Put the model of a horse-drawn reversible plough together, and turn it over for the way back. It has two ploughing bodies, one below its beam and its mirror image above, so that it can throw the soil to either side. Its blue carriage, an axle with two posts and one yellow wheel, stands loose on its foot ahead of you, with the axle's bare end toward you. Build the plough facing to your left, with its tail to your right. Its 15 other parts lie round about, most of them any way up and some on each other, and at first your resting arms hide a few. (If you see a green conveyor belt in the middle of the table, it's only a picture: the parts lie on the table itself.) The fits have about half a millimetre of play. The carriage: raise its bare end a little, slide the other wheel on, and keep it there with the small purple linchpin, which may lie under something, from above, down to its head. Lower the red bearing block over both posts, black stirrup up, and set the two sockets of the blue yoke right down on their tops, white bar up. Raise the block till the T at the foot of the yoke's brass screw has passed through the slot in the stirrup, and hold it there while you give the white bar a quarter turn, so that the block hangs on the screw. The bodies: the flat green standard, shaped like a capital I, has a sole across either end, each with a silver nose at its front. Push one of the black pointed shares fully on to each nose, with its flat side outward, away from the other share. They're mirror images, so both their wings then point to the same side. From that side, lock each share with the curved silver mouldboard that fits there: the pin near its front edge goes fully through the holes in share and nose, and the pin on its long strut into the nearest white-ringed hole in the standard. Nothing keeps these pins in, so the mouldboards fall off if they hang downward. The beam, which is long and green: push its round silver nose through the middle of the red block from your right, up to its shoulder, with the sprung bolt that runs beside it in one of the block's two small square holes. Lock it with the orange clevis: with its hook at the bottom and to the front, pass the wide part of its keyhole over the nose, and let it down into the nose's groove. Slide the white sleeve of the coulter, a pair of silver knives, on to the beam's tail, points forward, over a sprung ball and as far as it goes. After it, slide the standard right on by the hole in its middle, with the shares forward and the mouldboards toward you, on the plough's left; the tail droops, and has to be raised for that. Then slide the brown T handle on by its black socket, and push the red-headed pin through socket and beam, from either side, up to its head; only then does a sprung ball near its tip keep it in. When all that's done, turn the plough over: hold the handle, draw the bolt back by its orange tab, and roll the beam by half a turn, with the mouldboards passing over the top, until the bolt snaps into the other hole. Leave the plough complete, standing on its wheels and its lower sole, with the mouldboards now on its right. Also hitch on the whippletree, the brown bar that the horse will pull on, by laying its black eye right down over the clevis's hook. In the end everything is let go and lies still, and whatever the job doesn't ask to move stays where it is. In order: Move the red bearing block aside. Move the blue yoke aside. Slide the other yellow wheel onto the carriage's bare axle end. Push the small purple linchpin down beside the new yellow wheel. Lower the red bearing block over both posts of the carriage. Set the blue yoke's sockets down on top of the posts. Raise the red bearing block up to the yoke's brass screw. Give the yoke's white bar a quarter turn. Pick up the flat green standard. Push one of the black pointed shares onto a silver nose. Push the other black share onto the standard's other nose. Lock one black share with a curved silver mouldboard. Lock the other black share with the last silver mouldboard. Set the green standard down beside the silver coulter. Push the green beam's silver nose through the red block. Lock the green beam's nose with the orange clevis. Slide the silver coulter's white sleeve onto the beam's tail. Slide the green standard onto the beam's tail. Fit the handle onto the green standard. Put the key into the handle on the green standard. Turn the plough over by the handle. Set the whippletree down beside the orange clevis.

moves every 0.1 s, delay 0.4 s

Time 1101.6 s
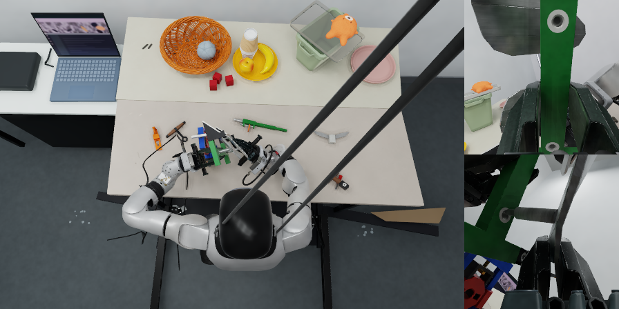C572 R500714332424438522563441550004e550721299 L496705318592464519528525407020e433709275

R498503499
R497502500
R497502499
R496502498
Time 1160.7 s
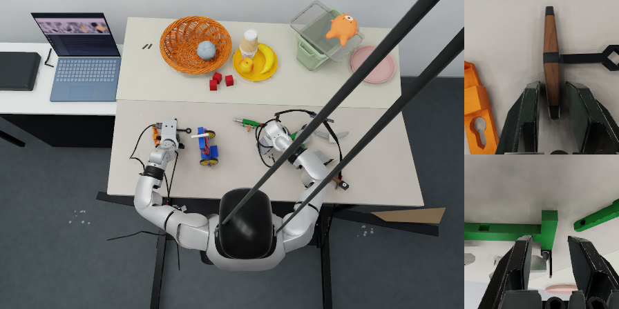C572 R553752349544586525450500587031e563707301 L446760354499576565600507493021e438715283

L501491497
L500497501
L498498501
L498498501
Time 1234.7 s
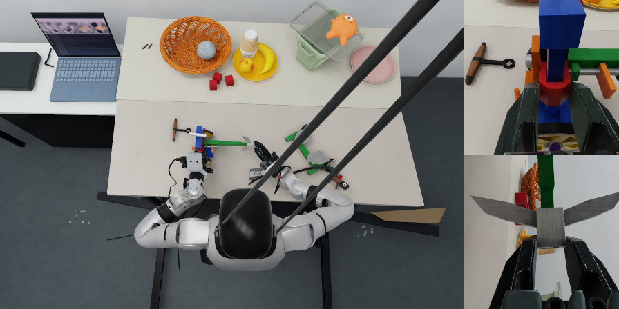C572 R520737339441499580502400501022e582715280 L475740333506534594600495495022e437727261

R492501500
R492501499
R493501499
R492501499
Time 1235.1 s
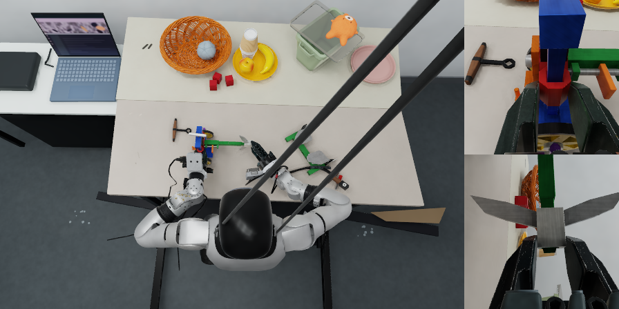C572 R518737339441499580502400501022e581717281 L475740333506534594600495495022e437727261

R492501500
R491501499
R491501500
R493501500
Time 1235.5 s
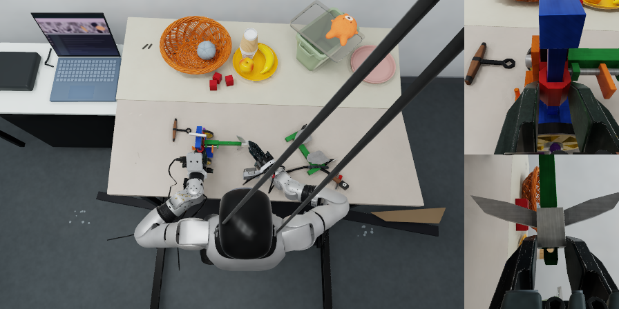C572 R515737339441500581502400501022e579718282 L474740333506534594600495496022e437727261

R493500500
R493501500
R492501500
R492501500
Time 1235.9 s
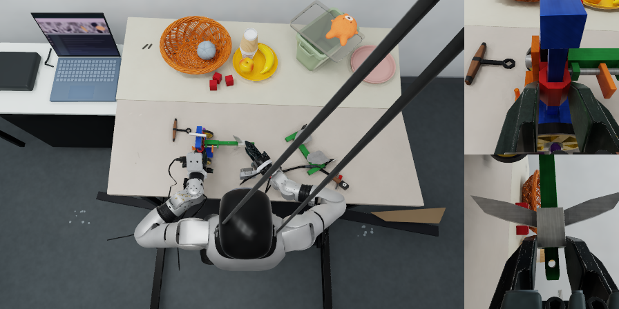C572 R512737339440500580503400501022e577720283 L475740333506534594600495495022e437727261

R491500500
R491500500 L502500500
R490500499 L503499500
R488500498 L504500499
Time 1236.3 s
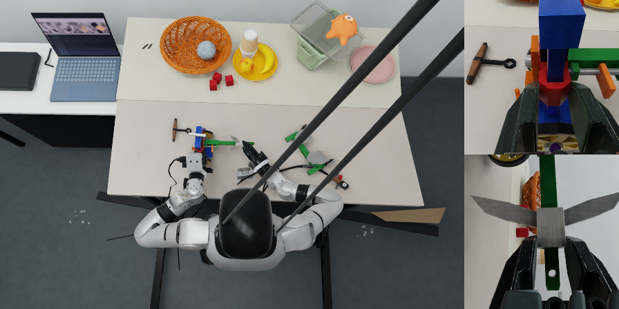C572 R510738339441500581502400501022e576721284 L474740333505534594600496496022e437727261

R488500498 L504500499
R489500499
R490500499
R491500499
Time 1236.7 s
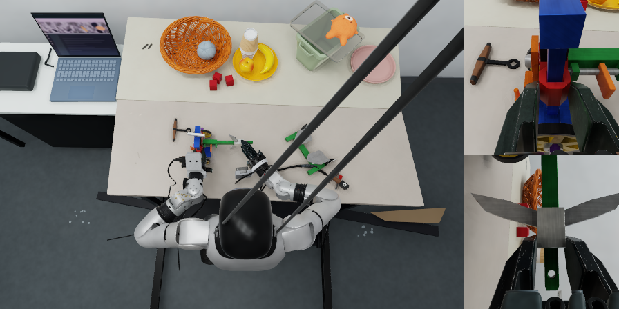C572 R509738340442500581502400501022e574722285 L474740334505534594600496497022e437727261

R491500499
R490500499
R491500499
R490500499
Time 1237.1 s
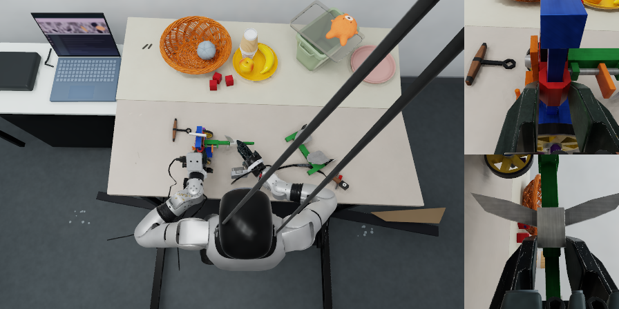C572 R506738340441500581502400501022e572723286 L474740334506534594600496496022e437727261

R490500499
R491500500
R491500499
R490500499
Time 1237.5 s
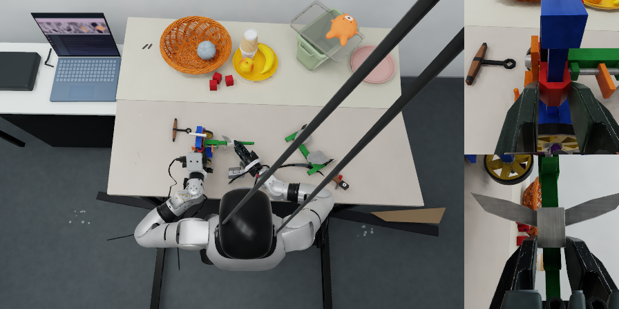C572 R503738340441500581502400501022e570725287 L474740333506534594600496496022e437727261

R491500499
R491500500
R490500500
R491500500
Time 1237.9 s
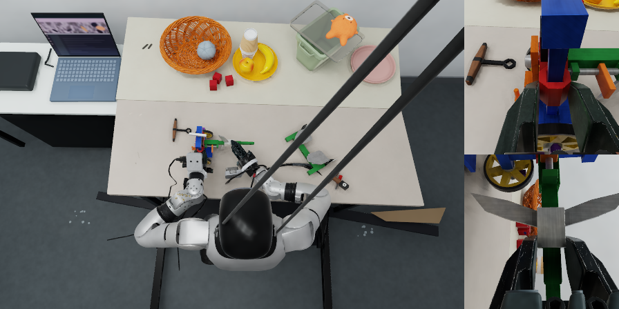C572 R500738340441500581502400501022e568725288 L474740333506534594600496496022e437727261

R493500500
R493500499
R493500499
R493500499
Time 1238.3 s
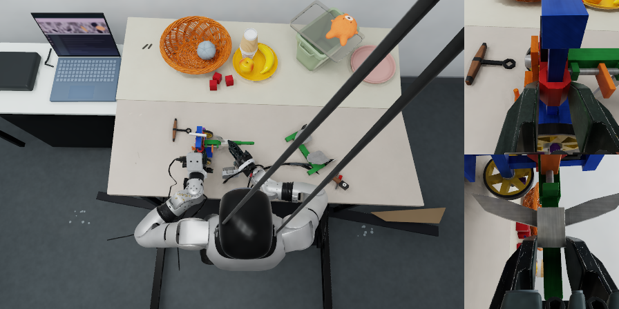C572 R497738340441500581502400501022e566726289 L474740333506534594600496496022e437727261

R495500499
R497500499
R497500499
R497500499
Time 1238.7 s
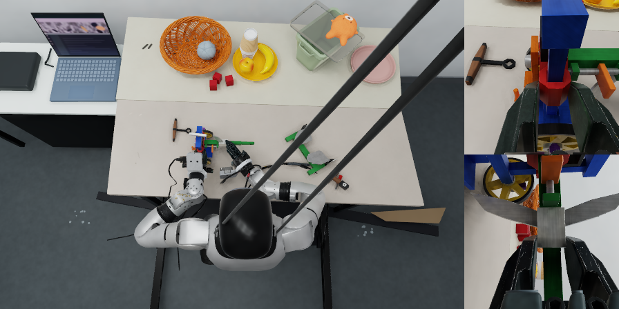C572 R496738340441500581502400501022e564727289 L474740333506534594600496496022e437727261

R498500500
hold
hold
R499500500500500500517
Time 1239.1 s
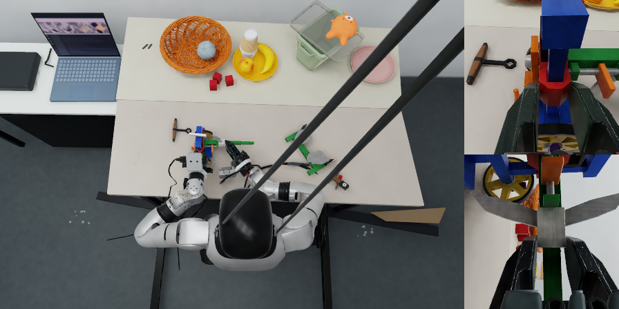C572 R495738340441500581502400501022e564727289 L474740333505534594600496496022e437727261

R499500499500500500517
R499500499500500501514
L495500501
L496500501
L497500501
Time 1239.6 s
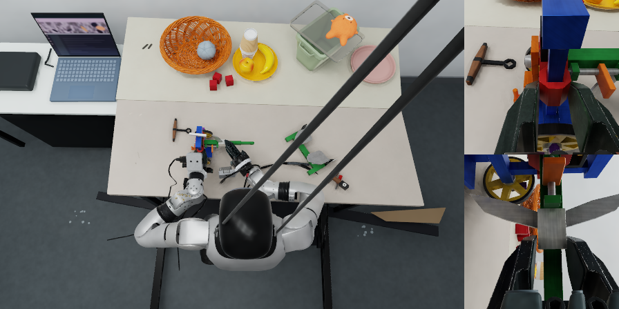C572 R495739340441500581501400501029e564727289 L475740333507534594600495494022e437727261

L498500501
R503501499
R505500498
R514500493
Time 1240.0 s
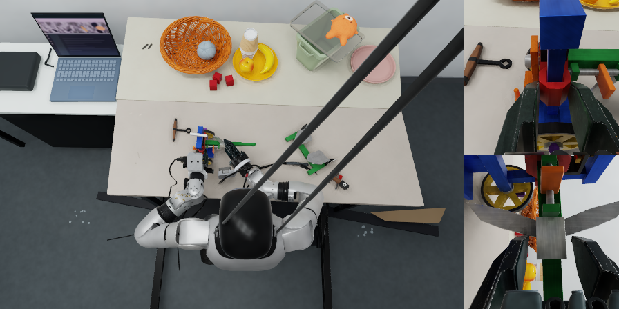C572 R494738340441499581502400500037e563727290 L475740333508534594600495494022e437727261

R522500489
R527499485
R526498484
R515497489
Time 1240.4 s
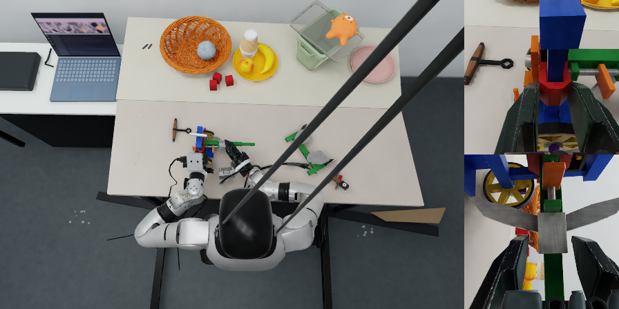C572 R496739339441500581502400501037e565727288 L475740333507534594600495495022e437727261

R505497494
R499498498
hold
hold
